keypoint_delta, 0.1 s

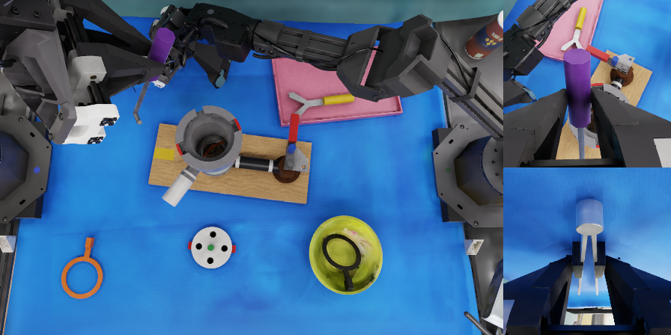R -194 651 373, -61 78 14, -22 0 -98, 21. L -88 298 169, 70 65 29, 38 -1 -92, 15. Camera 668, 3 98 21, 100 -3 0

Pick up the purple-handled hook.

R500500500499500496501500504 L466502506493501515505501487
